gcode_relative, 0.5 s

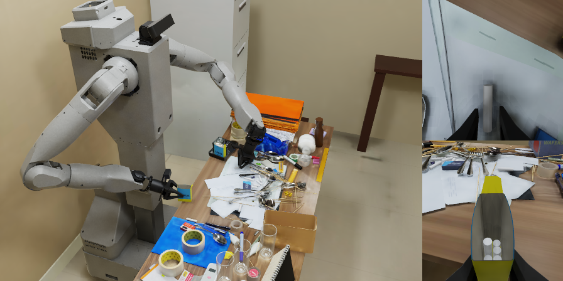R 274 -154 39, 93 23 -30, 24 -97 -1, 28. L 460 161 22, -31 -17 -94, -46 89 -1, 20. Camera 890 -1451 1310, -28 78 -56, 94 34 0

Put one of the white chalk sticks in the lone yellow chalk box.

T1 G91 G1 X0.2 Y-0.3 Z0.2 A0.0 B0.0 C0.0 S20.8
T2 G91 G1 X0.4 Y0.4 Z0.4 A0.0 B0.0 C0.0 S20.0
